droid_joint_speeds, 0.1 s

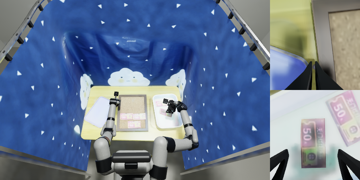R joints -23 55 -17 -90 -2 19 -74, 503 -337 92, 14 40 -91, 94 -35 -1, 76. L joints -23 -3 0 -71 -3 67 -8, 612 164 30, 45 -5 -89, -13 -99 0, 5. Camera -112 -25 1343, 56 0 -83, -2 -100 -1

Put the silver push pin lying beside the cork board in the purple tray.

[0.00, 0.00, 0.00, 0.00, 0.00, 0.00, 0.00, 0.15, 0.00, 0.01, -0.01, 0.00, 0.03, 0.00, 0.01, 0.96]
